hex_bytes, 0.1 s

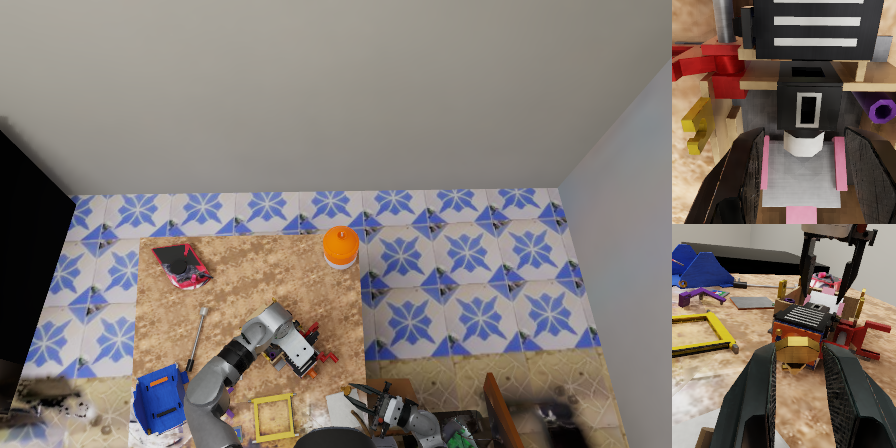R 50 1072 116, -92 -8 39, 40 -14 91, 20. L -106 1085 232, 0 100 0, -70 0 -72, 38. Camera 1146, 1 90 44, 100 -2 0

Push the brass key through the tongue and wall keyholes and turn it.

800800800800800800FFF7FF7FD81C8077E980087B
